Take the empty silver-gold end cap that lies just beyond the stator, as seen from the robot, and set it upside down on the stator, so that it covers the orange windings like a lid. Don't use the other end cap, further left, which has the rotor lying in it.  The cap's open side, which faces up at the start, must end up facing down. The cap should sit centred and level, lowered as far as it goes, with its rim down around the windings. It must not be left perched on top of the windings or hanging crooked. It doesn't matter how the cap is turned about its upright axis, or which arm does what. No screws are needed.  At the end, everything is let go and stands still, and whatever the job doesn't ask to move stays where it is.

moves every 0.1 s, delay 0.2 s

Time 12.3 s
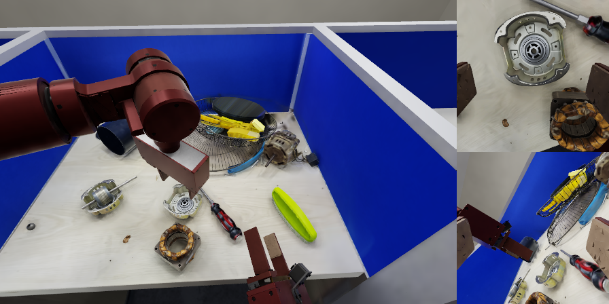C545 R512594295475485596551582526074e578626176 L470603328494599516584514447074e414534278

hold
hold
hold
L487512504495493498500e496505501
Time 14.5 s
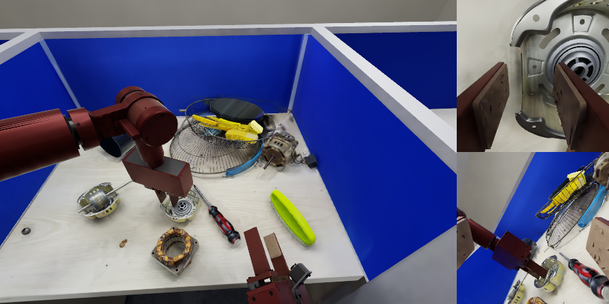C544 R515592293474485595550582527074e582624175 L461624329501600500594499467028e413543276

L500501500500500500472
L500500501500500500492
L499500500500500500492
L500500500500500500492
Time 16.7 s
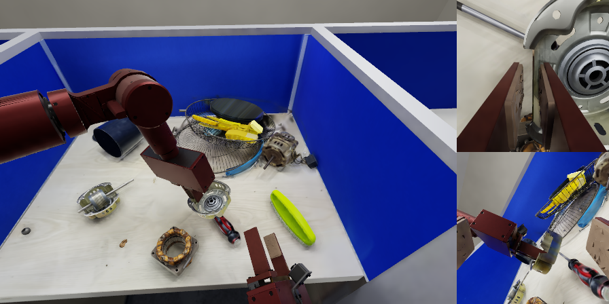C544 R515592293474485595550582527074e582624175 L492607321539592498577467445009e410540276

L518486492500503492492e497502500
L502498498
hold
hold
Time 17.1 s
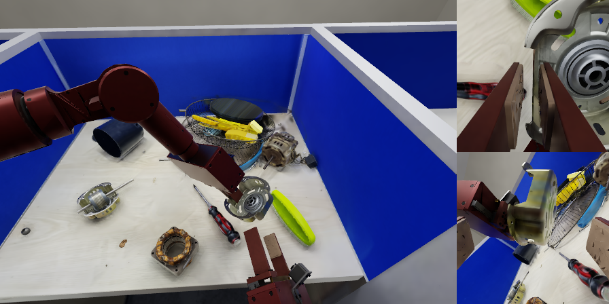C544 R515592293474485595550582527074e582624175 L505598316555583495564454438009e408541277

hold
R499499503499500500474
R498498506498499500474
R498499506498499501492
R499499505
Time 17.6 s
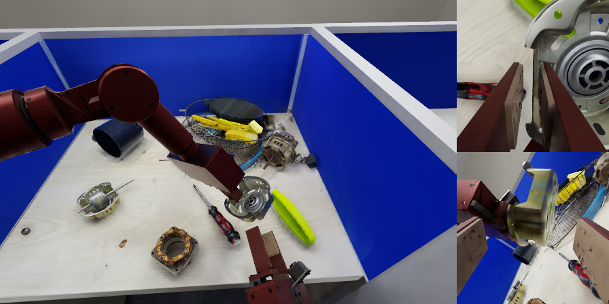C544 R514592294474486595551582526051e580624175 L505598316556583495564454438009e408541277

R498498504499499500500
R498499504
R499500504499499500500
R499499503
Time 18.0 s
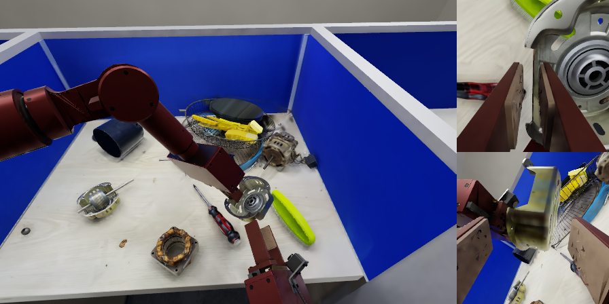C544 R514591296473487595550583525049e577623174 L505598316556583495564454438009e408541277

R499500503e502502507
R499500503e504503509
R499499503
R499500503
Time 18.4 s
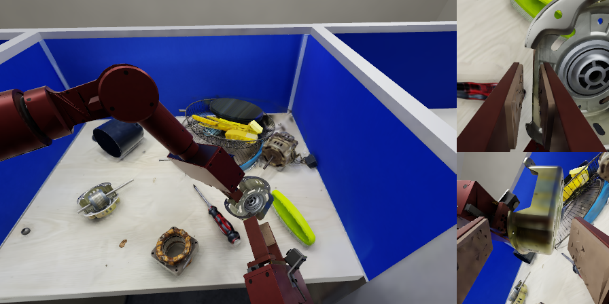C544 R513590298472488595549583525049e576623175 L505598316556583495564454438009e408541277

R499500502
R499499502
R500500502
R500500502e504503508
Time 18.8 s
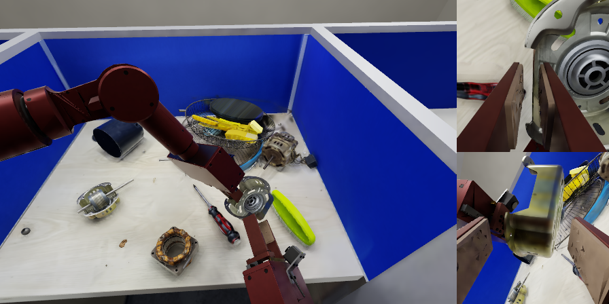C544 R513590298472488595550583525049e576623177 L505598316556583495564454438009e408541277

R499500502e504503509
R499500503
R499500503
R499500502
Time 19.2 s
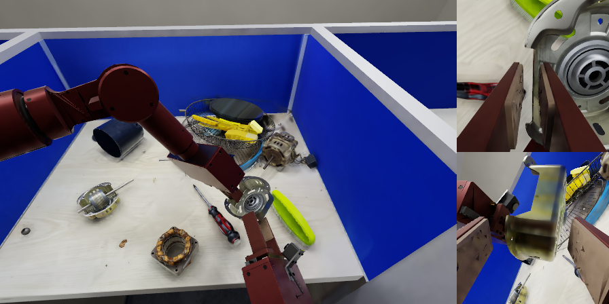C544 R512590299472488595549583525049e576624179 L505598316556583495564454438009e408541277

R500500502
R500500502
R499500501500500500460e503502506
R499500500500500500460e504502506
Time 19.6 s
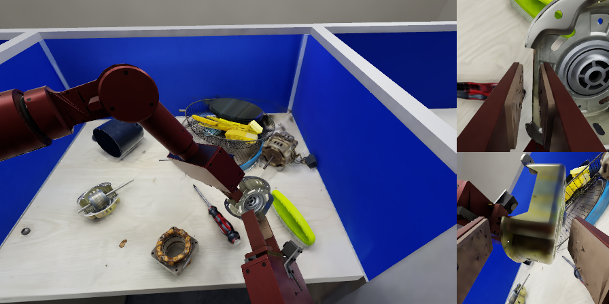C544 R512590300472488595550583525049e576624180 L505598316556583495564454438009e408541277

R500500500500500500469
R500500500500500500469
R500500500500500500469
hold
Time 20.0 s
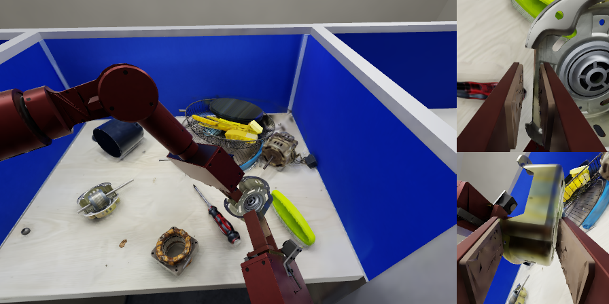C544 R512590301473488595549583525033e577624181 L505598316555583495564454439009e408541277

hold
hold
hold
L500501500500500500515
L500501500500500500515
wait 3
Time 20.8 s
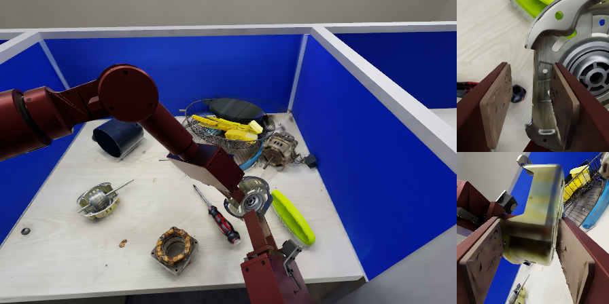C544 R512590301472488595550583525033e577624181 L505598316556583495564454439024e407541277

hold
L497495501
L493490501
L492489501
L492489501
L492488501
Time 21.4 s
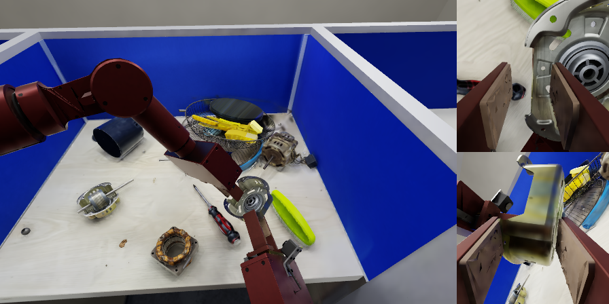C544 R512590301472488595550583525033e577624181 L503595316556583495564453439024e406540277

L492488501
L494492501
L498497500
hold
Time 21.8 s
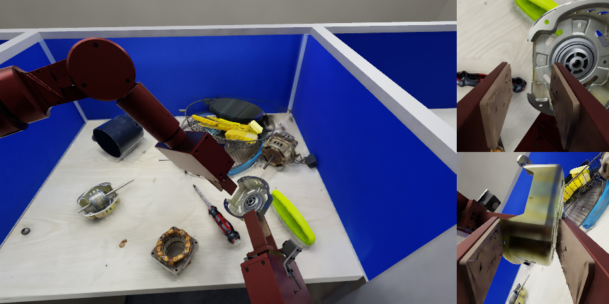C544 R512590301472488595550583525033e577624181 L500591317556583495564453439024e404538277

hold
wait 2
L487486523503494498500e490494499
L460458562508483495500e474483497
L453452567509482495500e472481496
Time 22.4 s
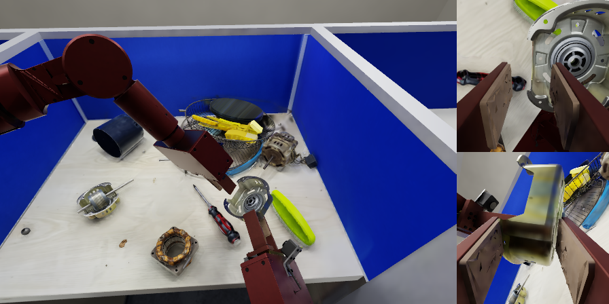C544 R513590301473488595550583525032e577624181 L498588319557582498565454440024e401536276

L476476531504491497500e487491498
L495495505
hold
hold
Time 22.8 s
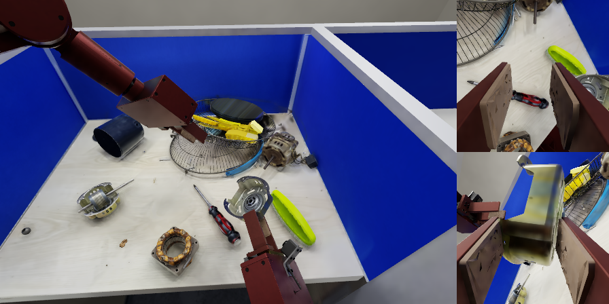C544 R512590301472488595550583525032e577624181 L485575337560579514572454448024e394531275

hold
R498498500501500499490e499500500
R494490499505498495490e498500501
R489481498509497489490e498500503
R483474496514496484490e496500506
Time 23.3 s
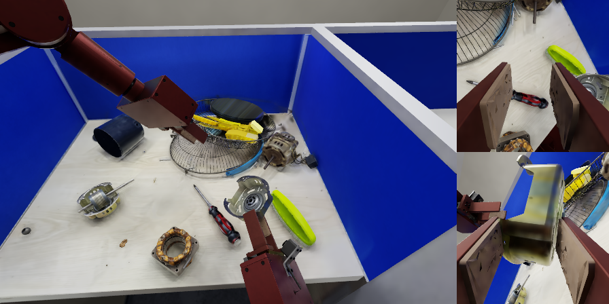C544 R511589300471486595552581528032e577624182 L485575337560579514572454448024e394531275

R477469493518495480490e496500507
R472469490521495474490e494499508
R468471488523495471490e493499509
R465477486525495468490e493499510
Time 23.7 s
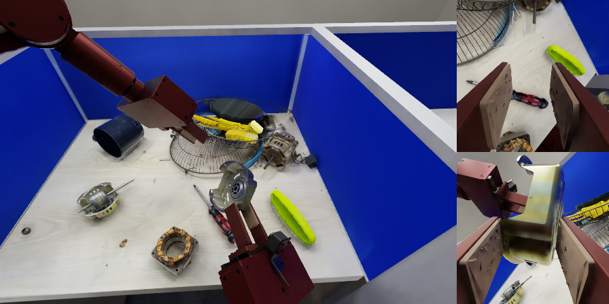C544 R501576297457473586571550550032e575624184 L485575337560579514572454448024e394531275

R463485484527496464490e493499511
R463495484527496462490e492498510
R465506486526496461490e492498511
R469518490526497460490e492498512
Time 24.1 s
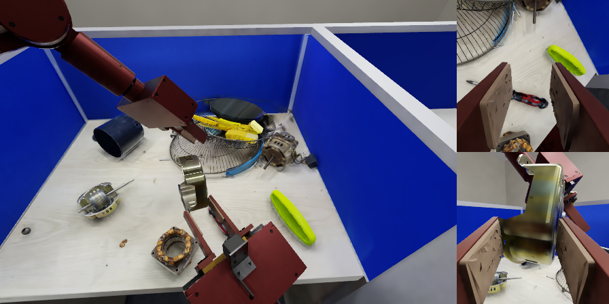C544 R485569290435470570576484563032e572624189 L485575337560579514572454448024e394531275

R475526494524497460490e492497512
R482534498522497461490e493497511
R490539502520497462490e493497511
R497541505517497464490e493497510
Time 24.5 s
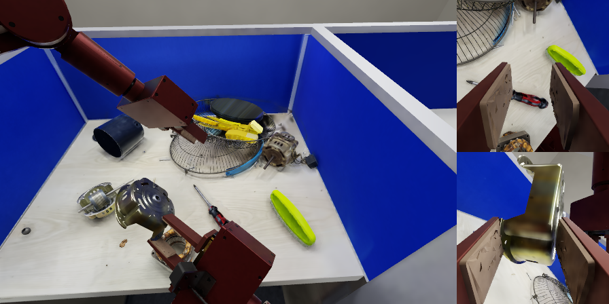C544 R474580287419491558543423548032e568622194 L485575337560579514572454448024e394531275

R503541507514497467490e494497509
R508538507510497472490e495497508
R511533506508497476490e496498507
R511526505506497480490e496498506
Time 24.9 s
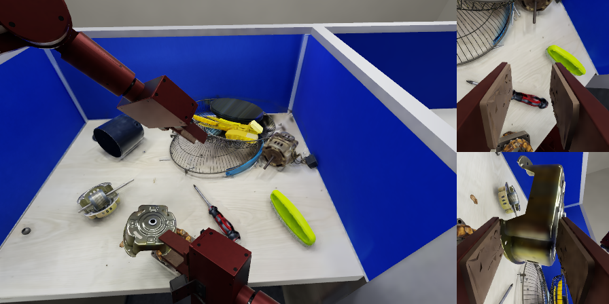C544 R474598289419521555495404529032e566621198 L485575337560579514572454448024e394531275

R509519504504498486490e497498504
R506511502502499492490e499499502
R502504501e499500501
hold
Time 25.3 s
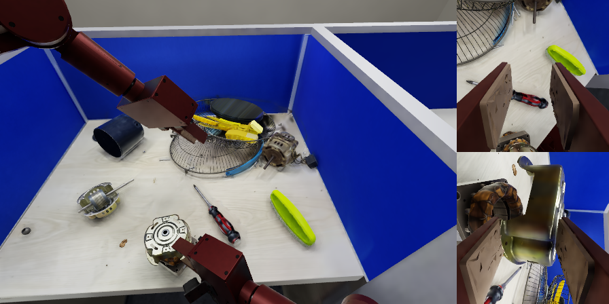C544 R478606291423535554473406522032e565621200 L485575337560579514572454448024e394531275

hold
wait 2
R502503500499500502490
R504506499498500503490
R504506499
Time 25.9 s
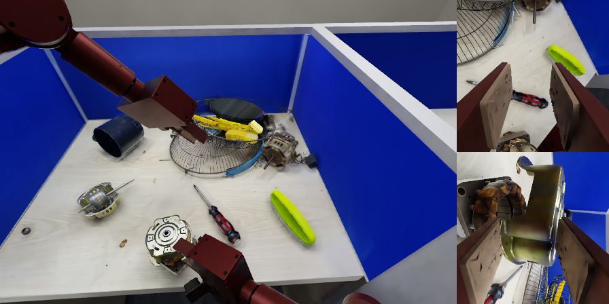C544 R478606291423534554474406522032e565621200 L485575337560579514572454448024e394531275

R502506500
R501507500
R500507500
R500506500
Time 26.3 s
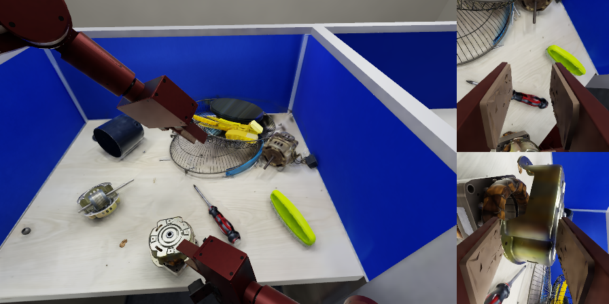C544 R479609291423533554475406523032e567621199 L485575337560579514572454448024e394531275

R500505500e507502502
R500505500e507502502
R501504500
R501504500
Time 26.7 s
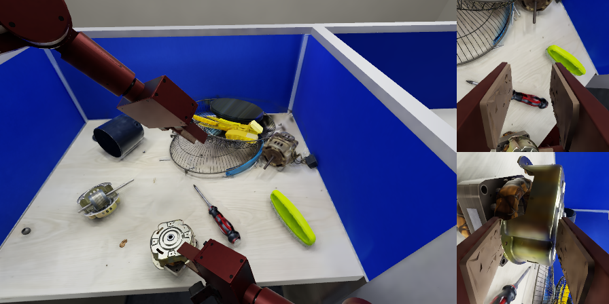C544 R479611291423533554475406523032e568622199 L485575337560579514572454448024e394531275

R500504500
R500503500
R500503500
R500503500
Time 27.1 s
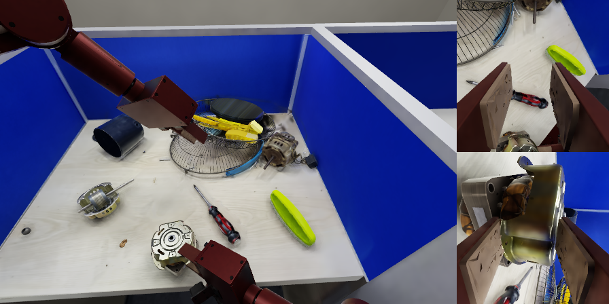C544 R479612291423533554475406523032e569622198 L485575337560579514572454448024e394531275

R500502500
R500502500
R500503500
R500503500
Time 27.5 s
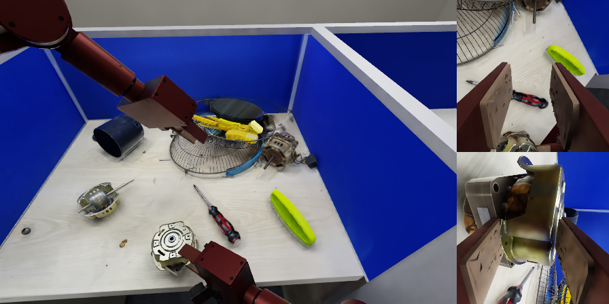C544 R479613291423533554475406523032e570623198 L485575337560579514572454448024e394531275

R500503500
R500502500
R500502500
R500503500
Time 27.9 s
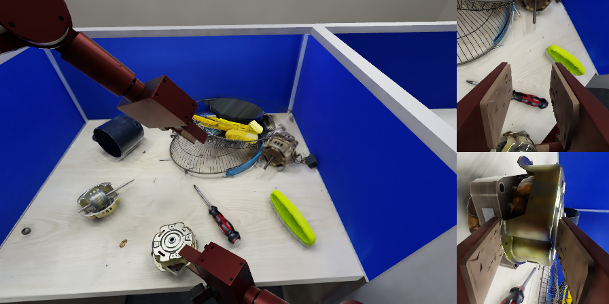C544 R479614291423533554475406523032e570623198 L485575337560579514572454448024e394531275

R501503499
hold
hold
hold
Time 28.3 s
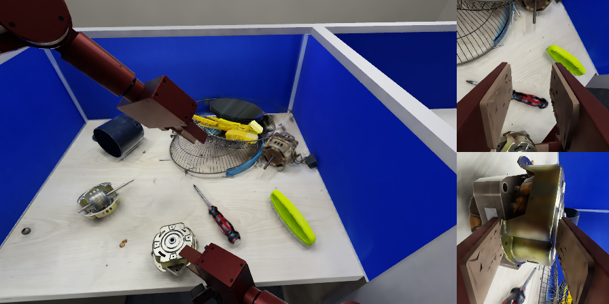C544 R479615291423533554476406522032e570623198 L485575337560579514572454448024e394531275

hold
R500500500499500500515
R500500500499500500515
R500500500500500500508
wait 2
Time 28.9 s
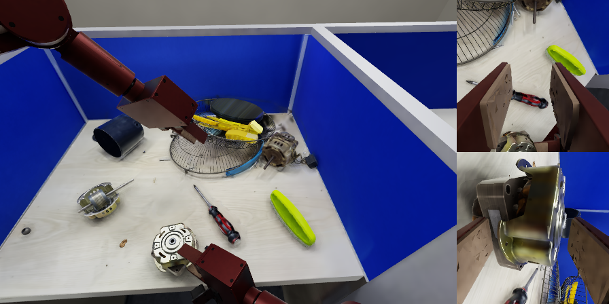C544 R479615291423533554476406523048e571623198 L485575337560579514572454448024e394531275

hold
R503499498
R506498496
R506498496
R506498496
R507495495
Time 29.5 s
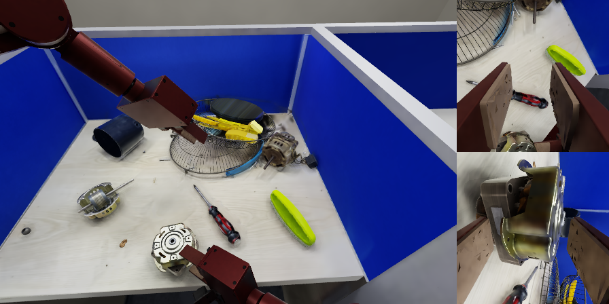C544 R481615290423534554475406523048e571623197 L485575337560579514572454448024e394531275

R508492494
R508491494
R508491495
R506492496
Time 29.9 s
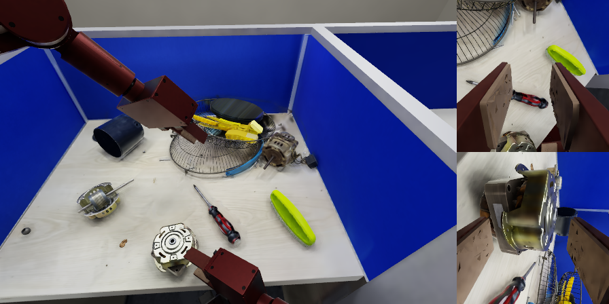C544 R484611287422533553476406523048e572624195 L485575337560579514572454448024e394531275

R503497498
hold
hold
hold
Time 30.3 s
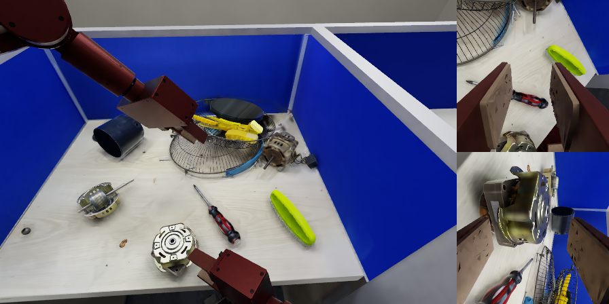C544 R486609286422534554475406523048e573624195 L485575337560579514572454448024e394531275

hold
hold
hold
hold
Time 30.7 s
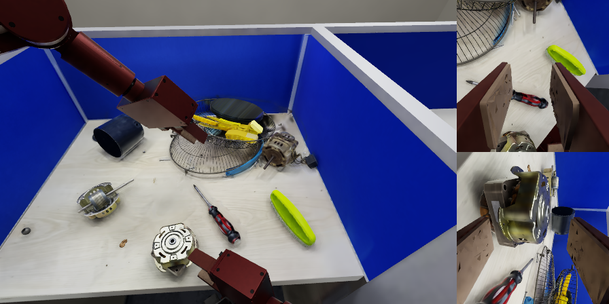C544 R486609286422534554475406523048e573624195 L485575337560579514572454448024e394531275

hold
hold
hold
hold
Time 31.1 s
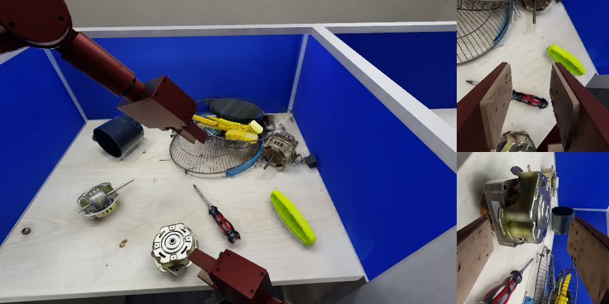C544 R486609286422534554475406523048e573624195 L485575337560579514572454448024e394531275

hold
hold
hold
hold
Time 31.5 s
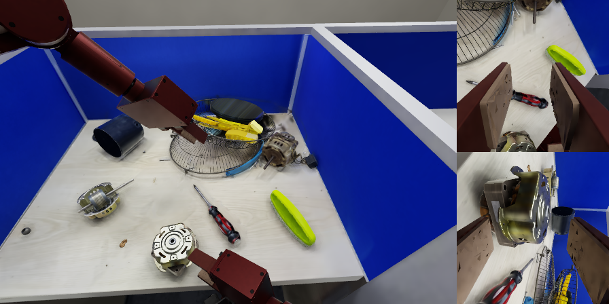C544 R486609286422534554475406523048e573624195 L485575337560579514572454448024e394531275

done
